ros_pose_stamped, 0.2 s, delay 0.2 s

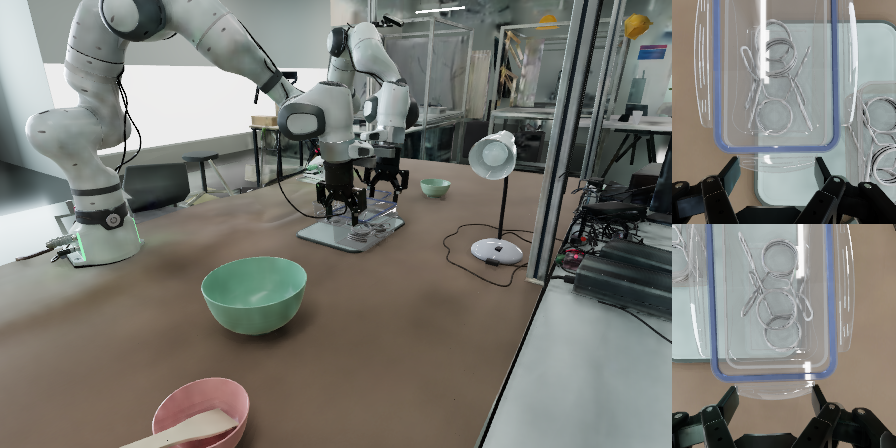R 517 -152 100, 0 11 -99, 100 1 1, 79. L 513 78 99, 0 -18 -98, -100 -1 0, 79. Camera 1078 -961 465, -55 76 -36, 81 58 -1
right_pose: {position: {x: 0.5170, y: -0.1522, z: 0.0998}, orientation: {x: -0.702, y: -0.710, z: -0.040, w: 0.037}}
right_gripper: {position: 0.0793}
left_pose: {position: {x: 0.5125, y: 0.0782, z: 0.0991}, orientation: {x: 0.708, y: -0.701, z: 0.063, w: 0.062}}
left_gripper: {position: 0.0792}

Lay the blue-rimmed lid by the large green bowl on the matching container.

right_pose: {position: {x: 0.5178, y: -0.1492, z: 0.0843}, orientation: {x: -0.707, y: -0.705, z: -0.037, w: 0.036}}
right_gripper: {position: 0.0385}
left_pose: {position: {x: 0.5167, y: 0.0815, z: 0.0854}, orientation: {x: 0.704, y: -0.705, z: 0.061, w: 0.062}}
left_gripper: {position: 0.0396}
